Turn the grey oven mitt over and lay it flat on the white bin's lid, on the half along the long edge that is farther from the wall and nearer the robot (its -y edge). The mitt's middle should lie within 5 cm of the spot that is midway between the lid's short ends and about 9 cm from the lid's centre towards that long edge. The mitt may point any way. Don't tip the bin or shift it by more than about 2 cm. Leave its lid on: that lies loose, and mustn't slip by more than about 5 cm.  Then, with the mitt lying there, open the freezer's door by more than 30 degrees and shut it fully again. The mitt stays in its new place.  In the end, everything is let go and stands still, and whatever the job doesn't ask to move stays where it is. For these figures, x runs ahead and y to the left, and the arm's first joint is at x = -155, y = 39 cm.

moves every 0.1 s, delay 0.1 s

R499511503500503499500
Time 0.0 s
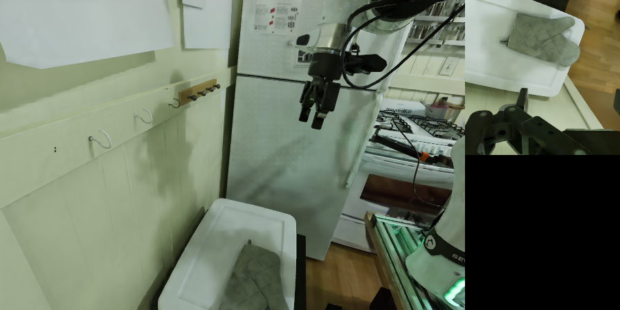C528 R553549388488598485501485401089e671471353

R498522505499505499500
R496535509498509498500
R494544513498512497500
R494544514497513497500
R493545514497515497493
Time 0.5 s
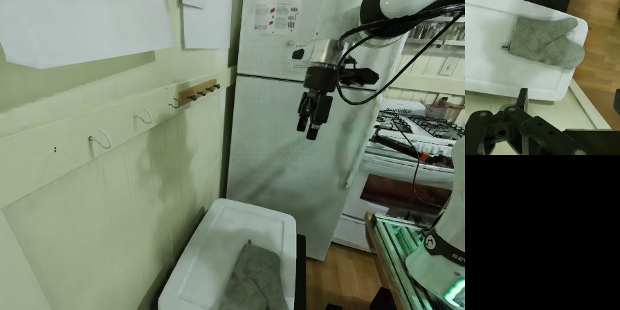C528 R552558390490598485494484401089e668471353

R492545515497517497493
R492546515497518497495
R491547516496519496500
R491548516496520496500
R491544516496519496500
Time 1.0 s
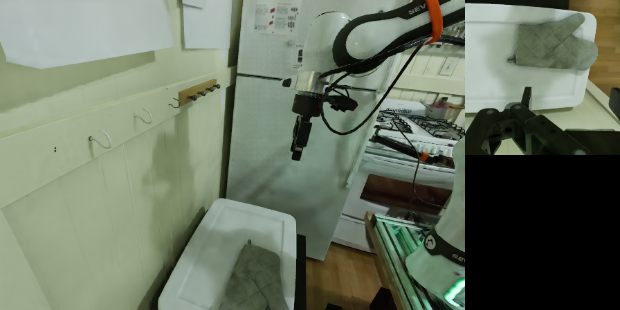C528 R550575394492598483474482405081e657469356

R491544516496520496491
R491544517496521496491
R492538515497519496493
R492539516497520496495
R490541517497521495495
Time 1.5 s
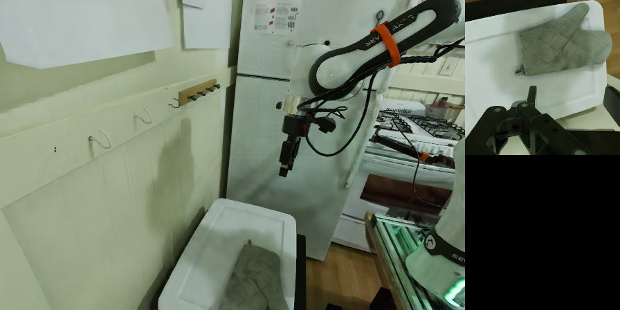C528 R549591399493598481452480414072e644469360

R490533516497518496500
R489536518497519496495
R488538519496521495495
R489531517497518496500
R488535518497520495500
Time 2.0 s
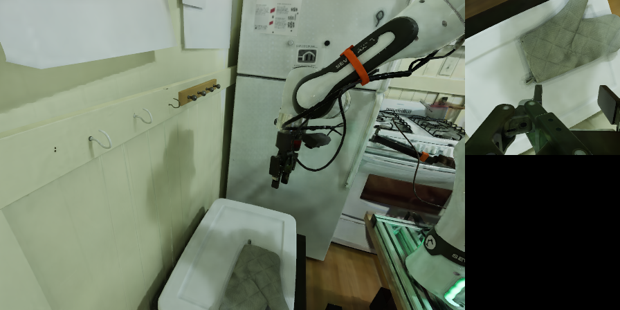C528 R547605403494597478433479428062e632471363

R487538519497521495500
R488531516497518496500
R488535518497519495491
R487538520497521495491
R488530517498517496493
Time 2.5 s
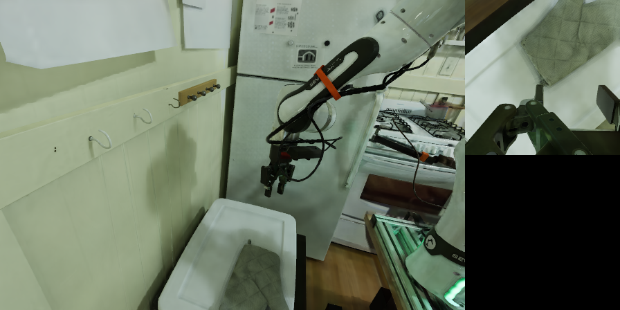C528 R545617407494597475418481446056e619476367

R488534518497519496500
R487538518497522495500
R488529515497518496500
R488534517497519496492
R487537517497521495492
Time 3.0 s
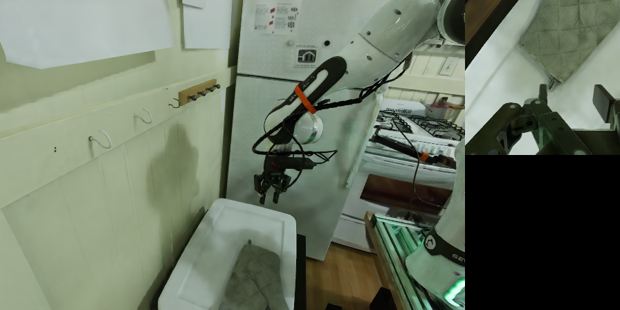C528 R544629412494596473407485466052e608483372

R485542518496525495492
R485547519496526494500
R484551518496527494500
R484552518496527493500
R483551516495527494500
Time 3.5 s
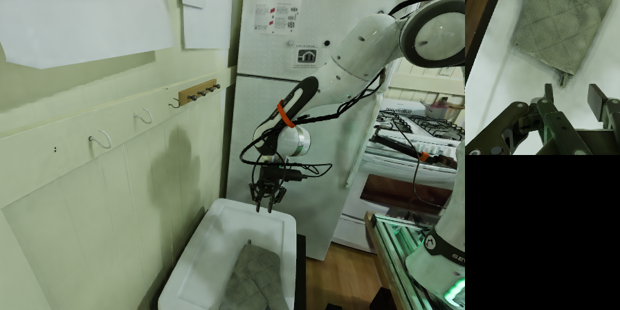C528 R542643416493595470401491495042e597492376

R483547515496525495500
R484538512496520496500
R486532509497516497500
R486525506498512498500
R487521504499509499500
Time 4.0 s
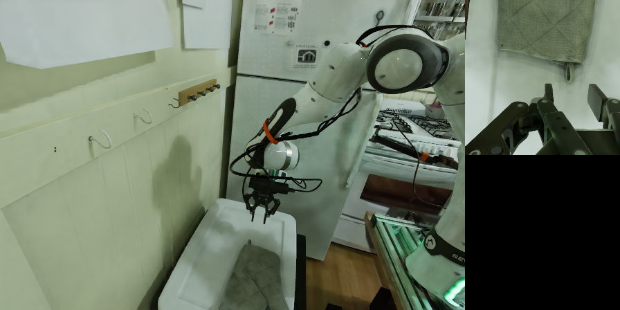C528 R539659419492594468402499520042e588504381

R488517504499508500500
R490515503499507501500
R491513504499506501500
R492512504499505501500
R491511504499505500500
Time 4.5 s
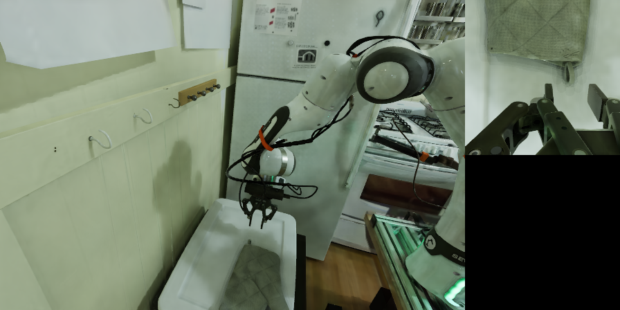C528 R538664419492594467403500526042e585509383

R491511503499505500500
R491508503500505500500
R492506502500504501500
R493503503500503501500
R493501503500503501500
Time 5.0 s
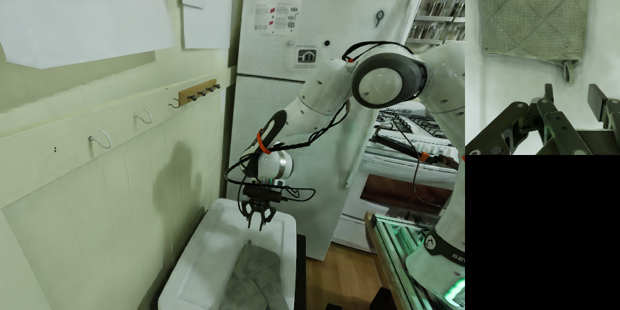C528 R537667420492594467404501528042e584512384

R494501503500503501500
R494501503500503501500
R495501502
R497501501
R498501501
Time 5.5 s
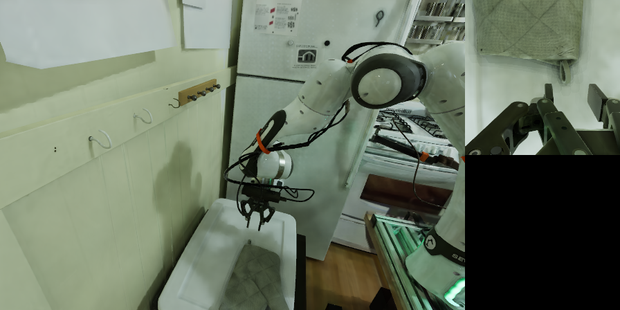C528 R536667420490594468405500530042e584512384

hold
hold
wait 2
R499509496
R498518492
R497526489499499500500
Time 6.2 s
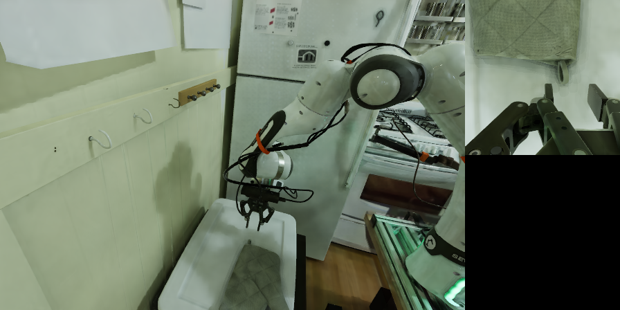C528 R535668420490594468405500531042e584513385

R497530489
R497526493
R497522496
R497517498
R497514498
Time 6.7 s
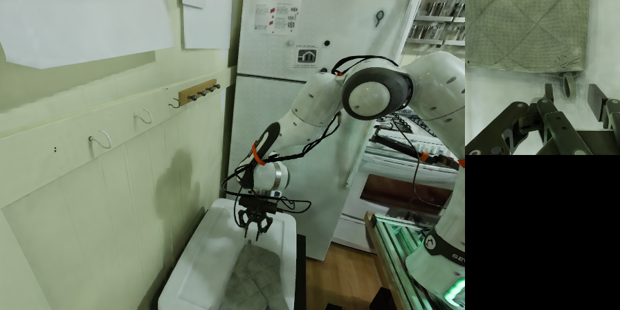C528 R535677416491594467405502532042e581519385

R498510499
R498509499
R499509499500498502500
R499509499500498502500
R499509499500497502500
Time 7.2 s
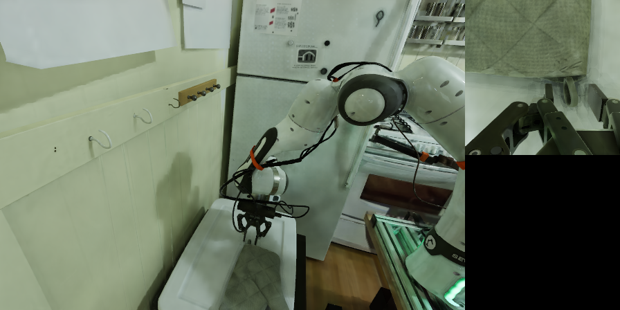C528 R534681415490594467405502533042e580523386

R500508499501497502500
R500505500501497501500
R500503500501497501500
R500501501500497501500
R500500501500497501500
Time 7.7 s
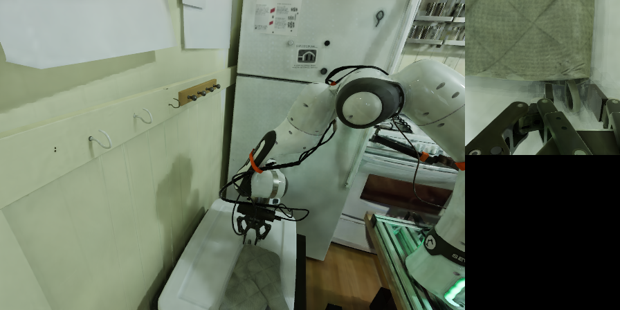C528 R534684414490594467405501533042e580524386

R500500501500497501500
hold
hold
hold
hold
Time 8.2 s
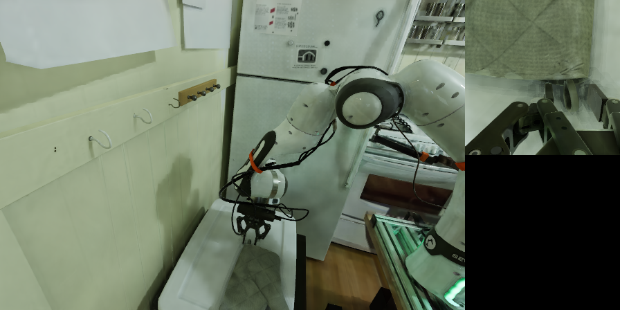C528 R533684414490594467405500531042e579525386

hold
hold
hold
hold
hold
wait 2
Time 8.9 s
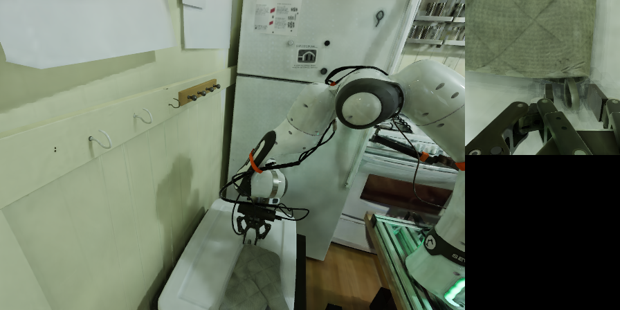C528 R533684414490594467405500530042e579525386

R500499499500500500460
R500499499500500500460
R500500499500500500461
R500500499500500500471
R500500500500500500480
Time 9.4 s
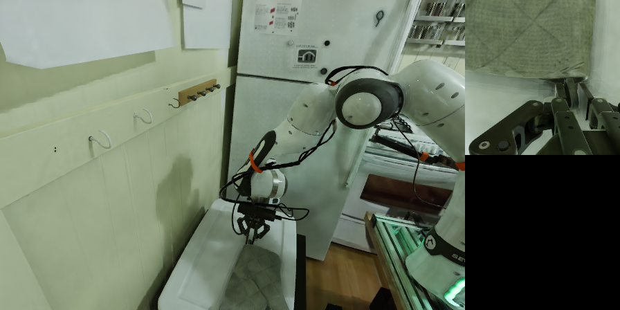C528 R533684414490594467405500530019e580524386

R500500500500500500482
R500500500500500500483
R500500500500500500483
hold
R500500500
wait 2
R500488500
R500476500
R500454500501499501490
R501434498501499503490
R503421495502495508490
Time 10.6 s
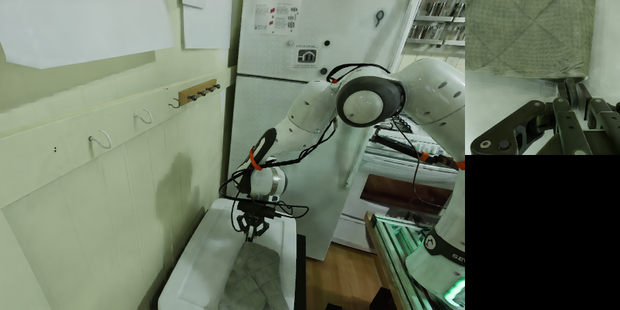C528 R532680416489594467405499530017e581521386

R507415492503490514490
R510422491505487518490
R513431491506486521490
R514441492507486522490
R514447493507486522490
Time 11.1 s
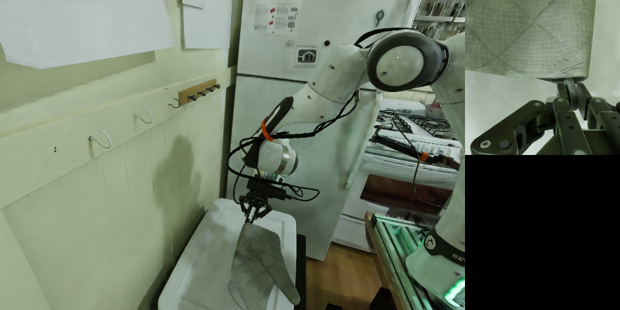C528 R530656416474592469404479517017e590503383

R513450494508485522490
R512451495508485522490
R511453495509485522490
R510453493508485522490
R510454492508485523490
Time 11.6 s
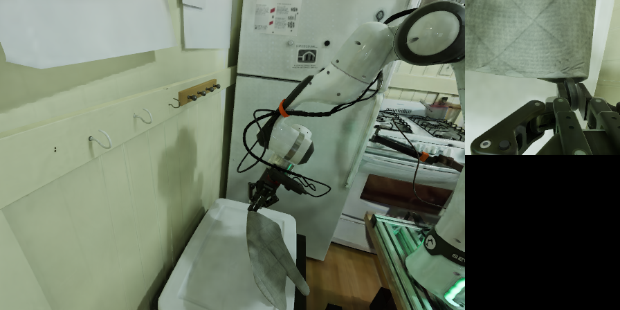C528 R530641416454584470413451497017e602492385

R510455492507485523490
R511457492507485523490
R511459491508485522490
R512461491508485522490
R512463489508485522490
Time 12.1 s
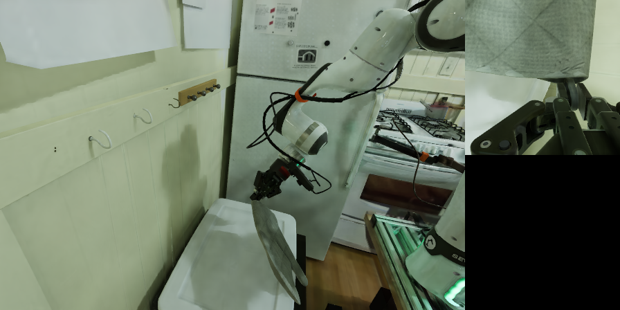C528 R531628416436569466434428477017e611486385

R512465489507486522490
R513466489507486522490
R514468489507486522490
R515470489508486521490
R516472488508486521490
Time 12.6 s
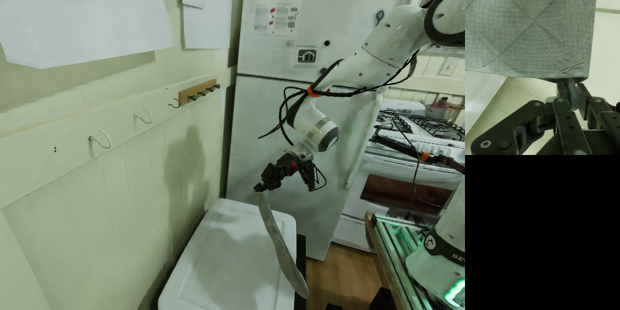C528 R532616414425551458464415460017e617483386

R516474487507485521490
R518476485507485521490
R519480484507484520490
R520484483507484520490
R520488482507483520490
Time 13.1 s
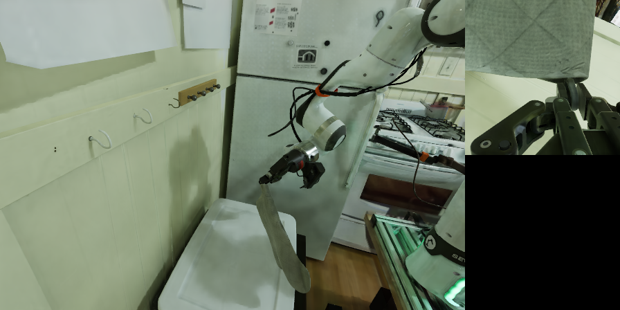C528 R535606411420532450498414448017e620483389

R520491482507483520490
R519494483506483520490
R519496484506483521490
R519498484506483521490
R520500483506483521490
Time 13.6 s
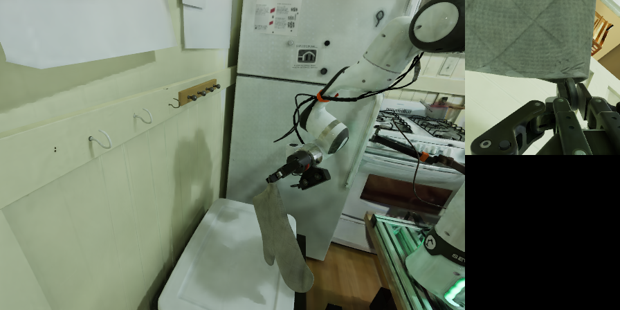C528 R540600406423515437532424443017e621487395

R520502483507482521490
R521504482507482521490
R521505482507482521490
R521507481506482521490
R521509481506482522490
